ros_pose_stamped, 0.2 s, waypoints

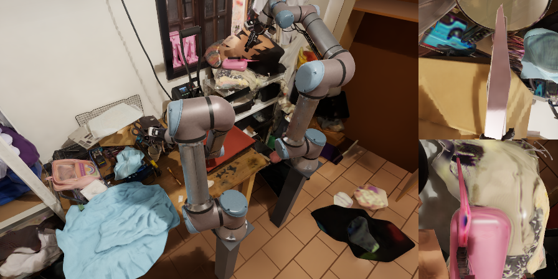R 572 -337 507, 41 18 -89, -66 74 -15, 42. L 605 388 219, 86 43 -27, -48 86 -17, 44. Camera -302 691 1018, 56 -47 -69, -64 -76 0
right_pose: {position: {x: 0.5719, y: -0.3368, z: 0.5075}, orientation: {x: -0.360, y: 0.904, z: 0.010, w: 0.229}}
right_gripper: {position: 0.0425}
left_pose: {position: {x: 0.6047, y: 0.3879, z: 0.2193}, orientation: {x: -0.252, y: 0.755, z: 0.086, w: 0.599}}
left_gripper: {position: 0.0441}

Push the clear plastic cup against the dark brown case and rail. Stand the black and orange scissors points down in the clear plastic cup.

right_pose: {position: {x: 0.6095, y: -0.3375, z: 0.4878}, orientation: {x: -0.361, y: 0.927, z: -0.018, w: 0.100}}
left_pose: {position: {x: 0.6077, y: 0.3942, z: 0.1793}, orientation: {x: -0.289, y: 0.748, z: 0.114, w: 0.586}}
left_gripper: {position: 0.0160}
